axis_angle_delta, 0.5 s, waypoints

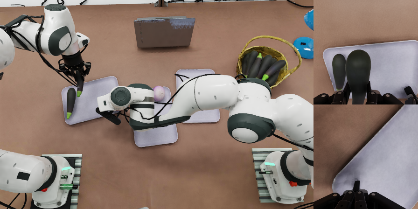R 323 250 19, 24 25 -94, 46 82 33, 0. L 417 407 139, -28 8 -96, 10 -99 -11, 32. Camera -28 45 1025, 32 0 -95, -2 -100 0

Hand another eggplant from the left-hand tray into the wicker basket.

right position: -0.3 -0.5 -0.9; rotation: -0.69 0.39 -0.61 0.7
left position: 4.0 -7.0 2.3; rotation: -0.59 0.56 -0.58 2.6; gripper: 0.0
